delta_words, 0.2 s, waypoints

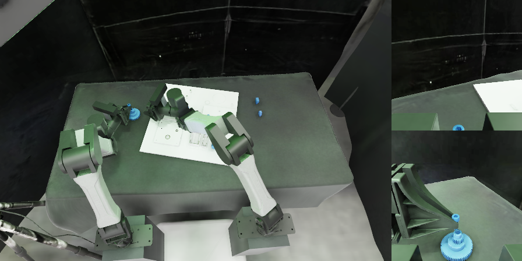R -226 820 590, -91 20 36, 36 0 93, 26. L -312 824 611, 35 2 94, 94 0 -35, 9. Camera 889, -2 86 51, 100 2 0

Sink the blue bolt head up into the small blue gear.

R right 0 tipaway 0 L right 2 down 3 away 3 tipnear 1 cw 1 close 7
